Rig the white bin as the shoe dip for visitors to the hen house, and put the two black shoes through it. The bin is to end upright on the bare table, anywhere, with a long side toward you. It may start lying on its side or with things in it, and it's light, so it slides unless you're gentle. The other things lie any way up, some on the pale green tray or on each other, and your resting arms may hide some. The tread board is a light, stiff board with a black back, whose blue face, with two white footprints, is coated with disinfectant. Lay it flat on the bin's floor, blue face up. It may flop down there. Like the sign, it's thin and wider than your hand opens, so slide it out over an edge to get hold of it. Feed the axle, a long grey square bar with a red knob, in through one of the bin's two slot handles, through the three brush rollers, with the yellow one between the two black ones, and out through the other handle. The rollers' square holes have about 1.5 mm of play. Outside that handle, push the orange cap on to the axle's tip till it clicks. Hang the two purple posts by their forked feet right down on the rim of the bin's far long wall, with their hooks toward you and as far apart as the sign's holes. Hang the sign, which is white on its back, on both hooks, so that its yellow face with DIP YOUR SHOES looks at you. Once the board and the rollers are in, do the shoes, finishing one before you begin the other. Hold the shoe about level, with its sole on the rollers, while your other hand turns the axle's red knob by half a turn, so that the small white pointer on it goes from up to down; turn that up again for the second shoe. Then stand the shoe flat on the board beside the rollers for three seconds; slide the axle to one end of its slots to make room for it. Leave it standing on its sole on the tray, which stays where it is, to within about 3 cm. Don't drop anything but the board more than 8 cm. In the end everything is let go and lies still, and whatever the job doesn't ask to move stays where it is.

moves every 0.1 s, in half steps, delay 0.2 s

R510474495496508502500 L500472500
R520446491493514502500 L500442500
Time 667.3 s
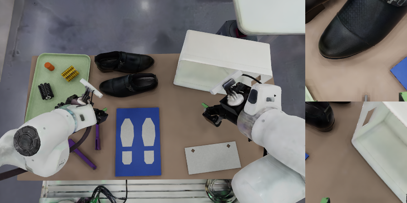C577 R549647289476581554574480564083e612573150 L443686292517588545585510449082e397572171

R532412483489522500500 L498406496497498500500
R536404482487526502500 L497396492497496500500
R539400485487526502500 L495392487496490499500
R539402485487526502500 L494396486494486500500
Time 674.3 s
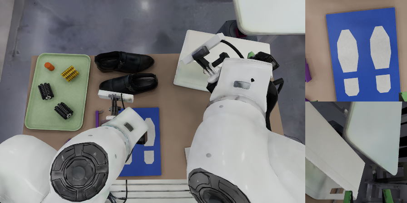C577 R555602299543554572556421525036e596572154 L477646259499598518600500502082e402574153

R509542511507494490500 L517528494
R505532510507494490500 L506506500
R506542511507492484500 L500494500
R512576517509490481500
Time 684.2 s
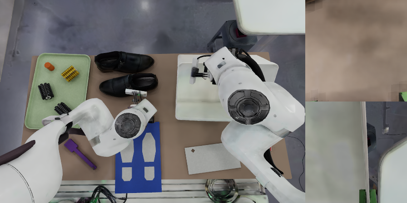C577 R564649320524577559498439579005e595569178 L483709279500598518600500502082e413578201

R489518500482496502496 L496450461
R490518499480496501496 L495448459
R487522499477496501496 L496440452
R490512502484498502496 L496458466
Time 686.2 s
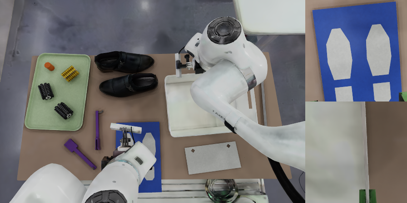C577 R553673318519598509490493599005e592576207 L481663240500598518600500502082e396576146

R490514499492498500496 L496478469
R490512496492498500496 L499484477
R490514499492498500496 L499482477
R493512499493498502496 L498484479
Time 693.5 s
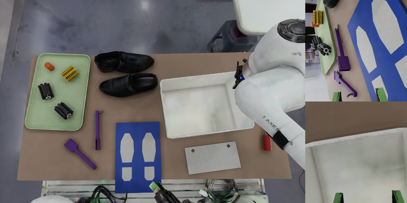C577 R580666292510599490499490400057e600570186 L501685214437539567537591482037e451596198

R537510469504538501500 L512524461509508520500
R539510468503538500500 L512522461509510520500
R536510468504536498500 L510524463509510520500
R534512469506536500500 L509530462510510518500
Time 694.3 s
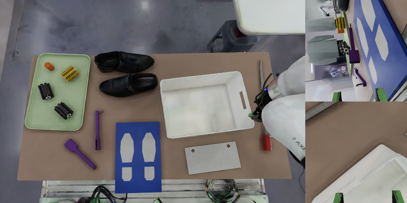C577 R596670280505599491446495416057e604569171 L502698198439513578508599489037e468615188

R536516468504536498500 L502554507
R536516468504536498500 L500556508
R539516471504536501500 L502532504
R539516468504538501500 L503510500
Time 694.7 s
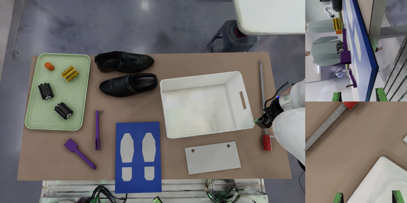C577 R603673274503600493427497431057e604569165 L502707198439512578507599490037e472621187

R537518466506538500500 L506494500
R534518469504536498500 L504496501
R537518469504536498500
R537516469504536498500e465506473
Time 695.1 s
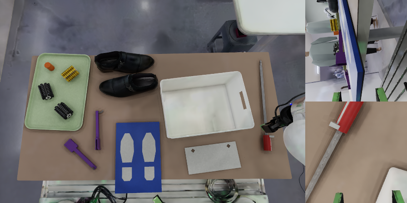C577 R611677268501600495410499457057e602570158 L502710198439512579507599491037e473623186

R537516469506536500500e457508473
R534516469504536498500
R521510481503522500500
R514508485503516500500
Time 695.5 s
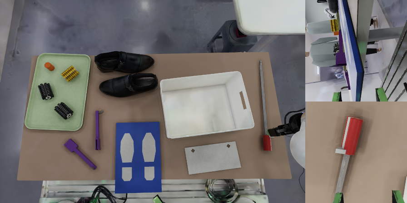C577 R619680262500600497402500480057e598571154 L502710198440512579507599491037e473623186

R518508484503520500500e456506497
R521510481501518499500e446508499
R517508485501514499500
R505504494500508500500
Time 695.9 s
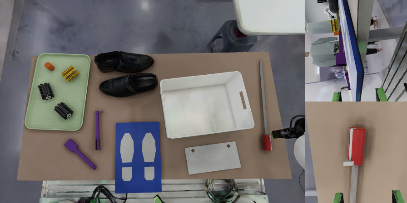C577 R624682258500600498400500495057e593572152 L502710198440511579507599491037e473623186

R507504493503508500500e469506501
R508504491501510499500e458508504
R512506487501510499500
R511506488500510500500
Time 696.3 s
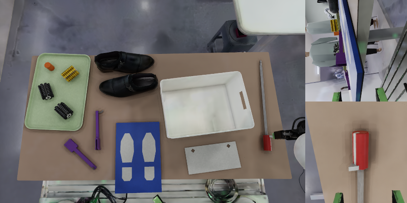C577 R625682257500600499400500503057e587573153 L502710198440511579507599491037e473623186

R508504491501510501500e468508505
R504502496e468508505
hold
R497502497
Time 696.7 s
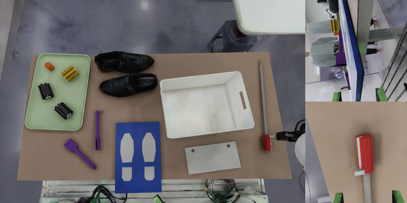C577 R627683256500600500400500508057e583574153 L502710198440511579507599491037e473623186

hold
hold
hold
hold
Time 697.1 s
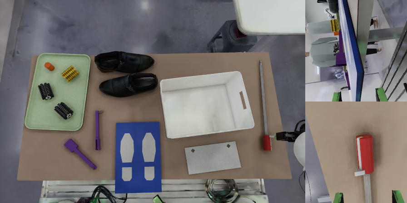C577 R627683256499600500400500508057e581574154 L502710198440511579507599491037e473623186

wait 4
R500524497 L506502514
R498548496 L514504529
R496570496e493492540 L504504537
R494572500e490492551 L490504531
R499546499 L486502517
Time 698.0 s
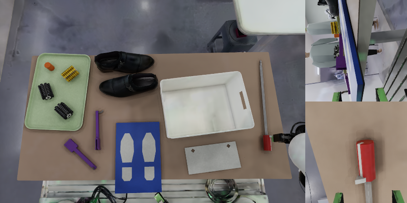C577 R626690255500600500400500508057e581574156 L504711202440511579508599492037e473623187

R500536500 L485502519
R499534501 L482502522
R497530503e492498531 L482504519
R499528504e487500534 L492502509
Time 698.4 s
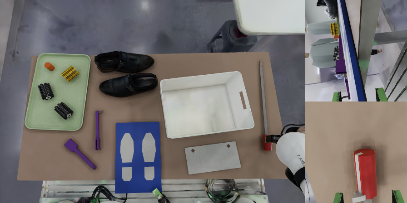C577 R626699254500600500400500508057e580573163 L501711206440511579507599491037e472621189

R500522503
R500528500 L501498496
R500520503
R499514501e491502519
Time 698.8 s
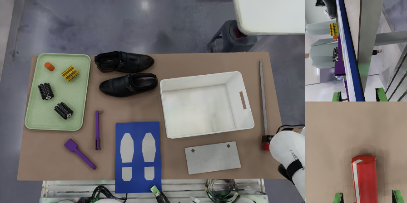C577 R626706254500600500400500508057e580572168 L500712208440512579507599491037e471620191

R499510501e484504517
R500514500
R500514503
R500518503
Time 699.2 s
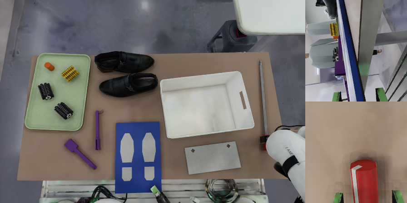C577 R626708254500600500400500508057e580572172 L500712208440511579507599491037e471620191

R500516503
R500508503e492502514
Re487504507
hold
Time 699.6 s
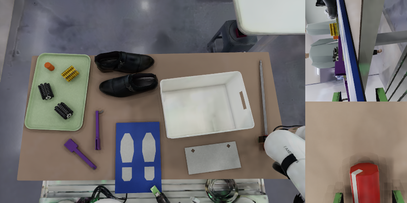C577 R626711254500600500400500508057e581572174 L500712208440512579507599491037e471620191

hold
hold
hold
R500500500500498500460 L500500500499500501462
R500500500500500500460 L500500500499500501462
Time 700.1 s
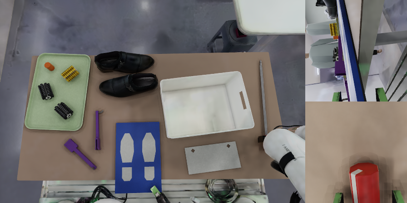C577 R626711254500600500400500508057e580572175 L500712208440511579507599491037e471620191

R500500500500500500460 L500500500500500500465
R500500500500500500460 L500500500500500500475
R500500500500500500464 L500500500500500500484
R500500500500500500471 L500504500500500500488
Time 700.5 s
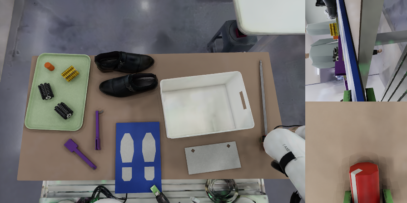C577 R626711254500600500400500508029e580572175 L500711208440511579507599491011e471620191

R500500500500500500471 L500504500500500500488
R500500500500500500471 L500504500500500500488
hold
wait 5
L500472500
